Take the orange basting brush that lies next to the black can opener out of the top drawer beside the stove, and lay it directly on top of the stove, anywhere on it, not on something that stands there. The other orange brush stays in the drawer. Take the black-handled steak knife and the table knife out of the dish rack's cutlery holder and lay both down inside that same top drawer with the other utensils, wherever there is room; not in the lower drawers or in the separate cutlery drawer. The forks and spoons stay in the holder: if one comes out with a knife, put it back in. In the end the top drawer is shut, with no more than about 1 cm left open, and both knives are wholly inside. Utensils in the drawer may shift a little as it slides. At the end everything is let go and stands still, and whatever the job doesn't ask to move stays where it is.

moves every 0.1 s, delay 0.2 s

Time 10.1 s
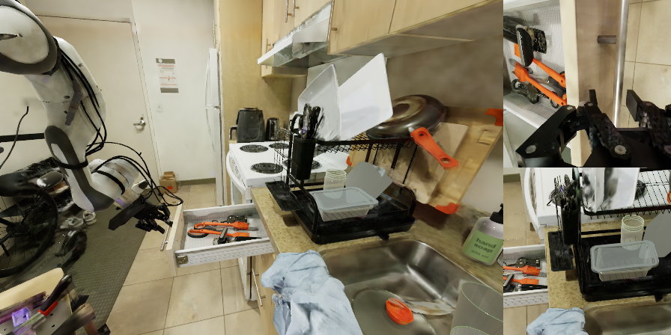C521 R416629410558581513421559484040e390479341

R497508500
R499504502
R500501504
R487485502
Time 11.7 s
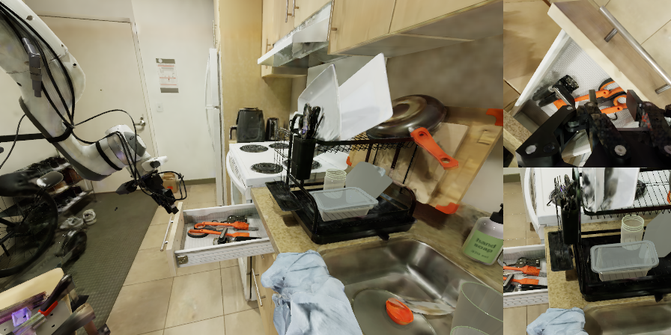C521 R431608409541591493439533572040e386472328

R575532521519547510493
R573536523518544509493
R570537524517542509500
R558532524514535507500
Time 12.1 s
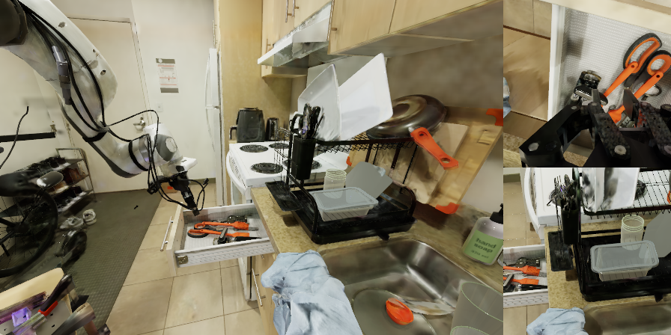C521 R451613411531595493471516594033e396476331

R548526523512530506500
R529516519509520503500
R514509516506512502500
R503503512504507500500
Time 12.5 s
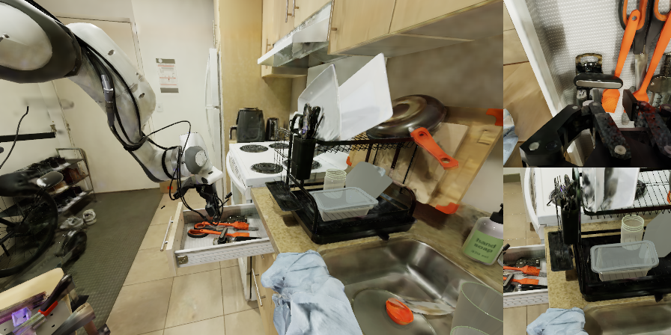C521 R468621414523597496501504600032e407484336

R498500509503505500500
R497499507502504499500
R496499506502503500500
R497500505
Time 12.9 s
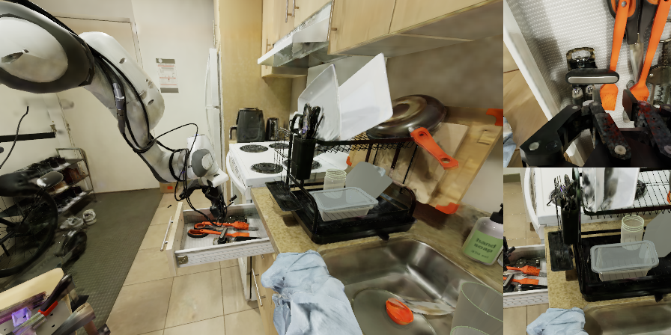C521 R470622416522597497505502600032e410486337

R498500503
hold
hold
hold
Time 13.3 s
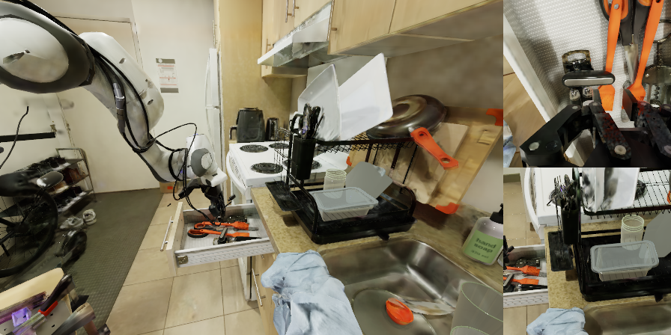C521 R469622417522597498507501600032e410486337

hold
R494516504500500506500
R489532507500500512500
R487543509500499515500
R489549509500498515500
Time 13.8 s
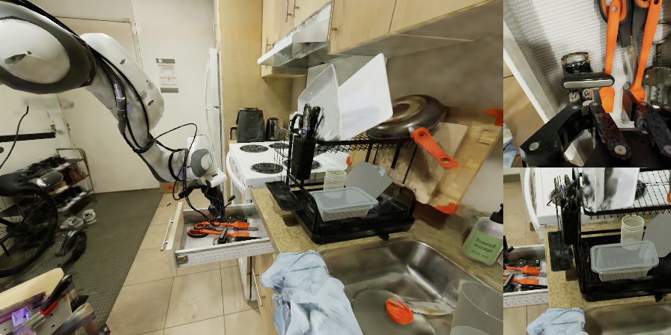C521 R467624418518598498509500600032e412488338

R496541506500497511500
R500532504500497507500
R502518503500497503500
R502507502500497502500
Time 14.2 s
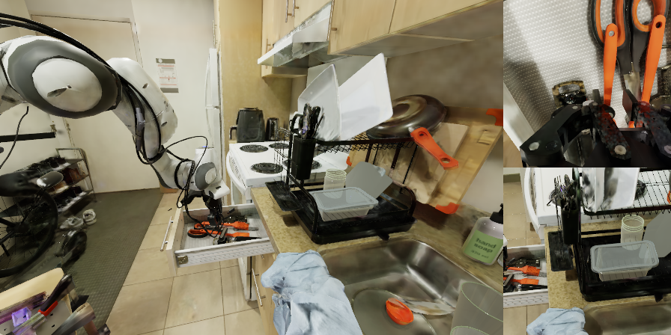C521 R463637420506600499509501600032e417495341

R502500502500497501500
R502497501500497500500
R502498499500497500500
R501498498500497501500
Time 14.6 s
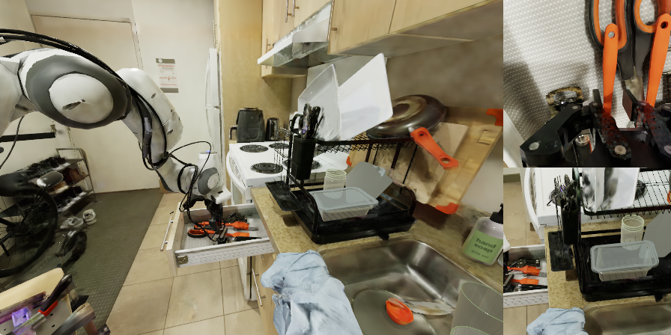C521 R464640421506600499509500600032e420498342

R501499498
R501499498
R501499498
hold
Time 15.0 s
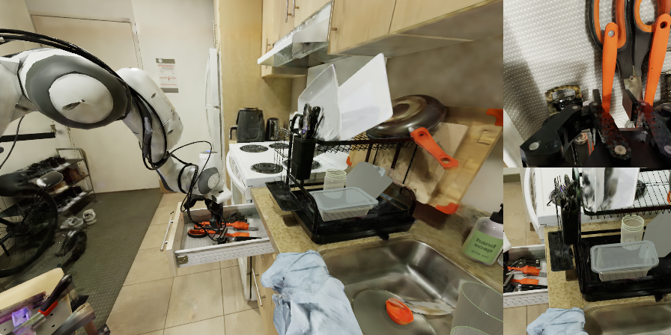C521 R464639420505600500507500600032e420498341

hold
hold
hold
hold
